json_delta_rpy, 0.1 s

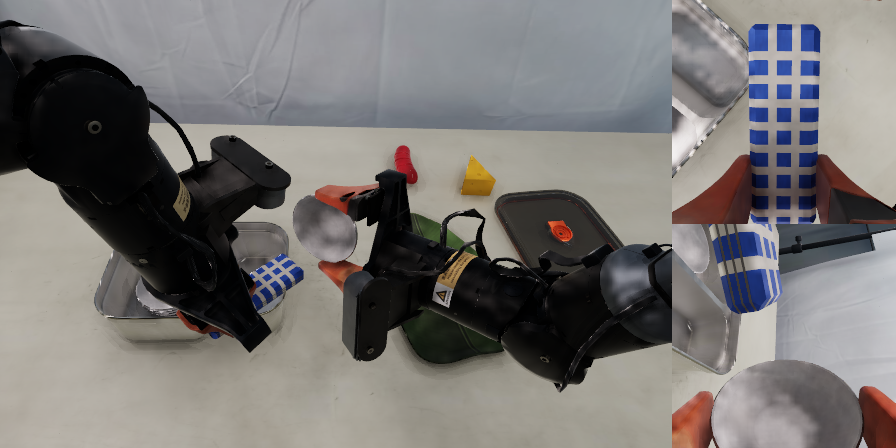R 318 -6 151, 63 75 -20, 28 3 96, 77. L 219 84 158, 15 -18 -97, -72 -69 1, 33. Camera -7 -6 485, 71 -1 -70, 1 -100 2

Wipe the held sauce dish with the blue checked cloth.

{"right": {"grip": 0.65}, "left": {"position": {"x": 1.0, "y": -1.2, "z": -0.3}, "grip": 0.20}}
